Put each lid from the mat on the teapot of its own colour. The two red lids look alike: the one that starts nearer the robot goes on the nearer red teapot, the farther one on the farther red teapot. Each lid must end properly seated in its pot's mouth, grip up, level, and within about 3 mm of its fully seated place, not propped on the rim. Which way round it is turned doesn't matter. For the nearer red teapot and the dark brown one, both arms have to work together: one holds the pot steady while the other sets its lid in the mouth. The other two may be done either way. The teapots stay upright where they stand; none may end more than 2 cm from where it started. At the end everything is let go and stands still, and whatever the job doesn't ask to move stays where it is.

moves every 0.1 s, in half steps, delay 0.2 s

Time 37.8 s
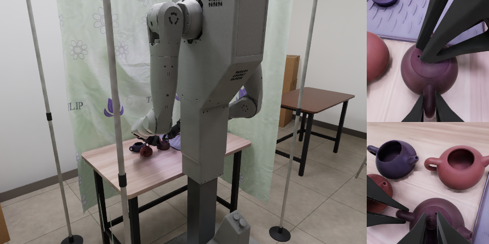C521 R467684659427565521543520588012e582605582 L461691650548568555576500435013e479607532 E500560

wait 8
R501498498498500499515
R500498500498500499515
R500496500500500500513
R496492505
R498492503
R498492503
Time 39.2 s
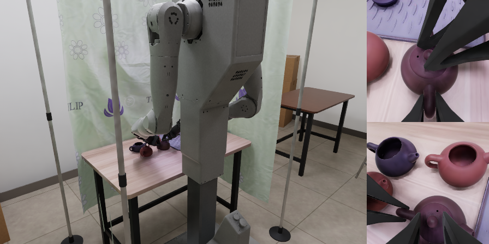C521 R467685658428566520544521588025e582605582 L461691650548568555576500435013e479607532 E500560

R499494502
R499476504502498501500 L500496500500500500519
R501456506 L500496500500500500519
R519454545507488500500 L500488500500500500514
R539468578512480501500 L501478498
R564490614514480498517 L501460498500496500500
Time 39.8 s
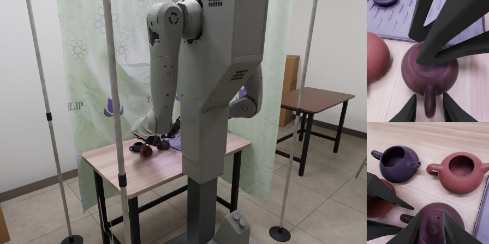C521 R465680659426565519541521589025e583605584 L461690650548568556576500435030e479607531 E500560

R562490636516480499517 L502448497501490498500
R553496628514480501510 L497440480505478496500
R549502620514480501500 L490440464508466496500
R549512608514480501500 L488464440508462496500
R545512600514480501500 L491486426506462495500
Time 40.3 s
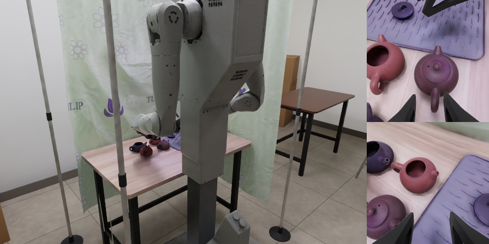C521 R478679683423563512524512596041e591604605 L458678649540566563583503444030e485607525 E500560

R536510588513480500500 L487498417505462494500
R530508576513480500500 L483494419506462495500e563476427
R506512552507488500500 L485492428509462494500e559474436
R486518532503494500500 L485492431506464495500
R476514509 L483496439506464495500
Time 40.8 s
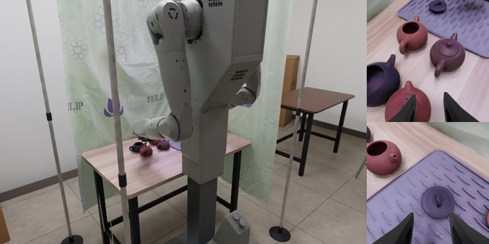C521 R487684704421561506508501600041e589601623 L452674633516560578597503478030e502603508 E500560

R467510490 L492494451509464494500
R479500491 L499492464508470496500e539476469
R494500498 L500492470506474495500e519480465
R497494500 L498496473502484497500
R499494502 L485498473500486500500
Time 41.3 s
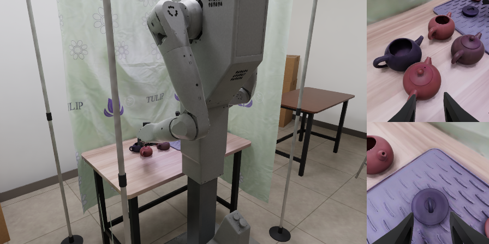C521 R483687705421561504506501600041e583600627 L447673621492554584600500509030e515598500 E500560

R499494502 L496494489500494500500e497492485
R499494502 L504494498e491496486
R500494503 L506496502
R500496503 L496498495
R499496502 L498498496
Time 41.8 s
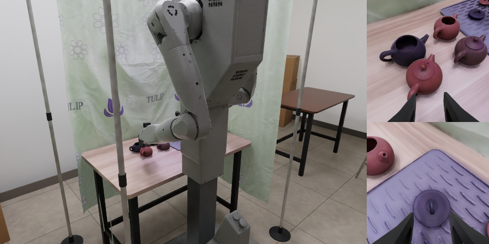C521 R483687705421561504506501600041e583600627 L447673618486553584599500517030e516596496 E500560

R500496500
hold
hold
hold
hold
hold
hold
hold
hold
hold
R499496502
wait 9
R488512499500500500491
R477526497500500500491
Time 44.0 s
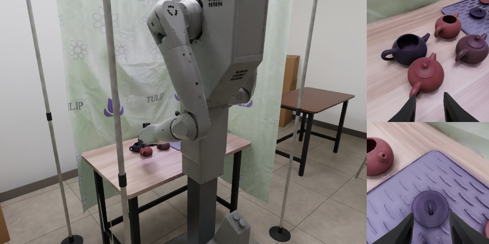C521 R483687706421561504506501600041e582600628 L446673617486554583599500517030e516596496 E500560

R470528503500502500495
R457522500
R463512502
R476506505
R486502505
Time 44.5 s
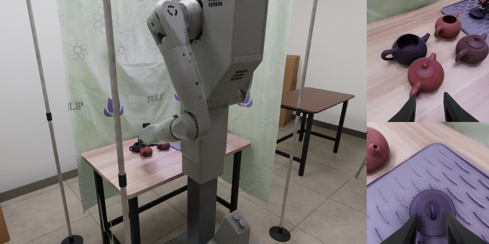C521 R479694705421562504506501600032e576601629 L446673617486554583599500517030e516596496 E500560

R494502505
R496500505501502498490
R499498502501502498490
R502498501500500500495
hold
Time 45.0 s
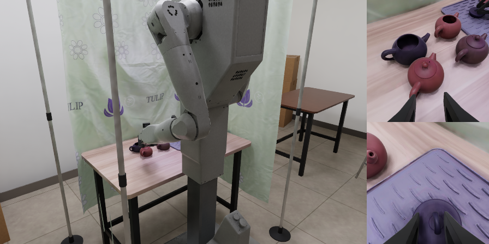C521 R476695705420560504506500600025e572600630 L446673617486554583599500517030e516596496 E500560

hold
hold
R500500500500502500478
R500500500500500500478
R503500500501500498490
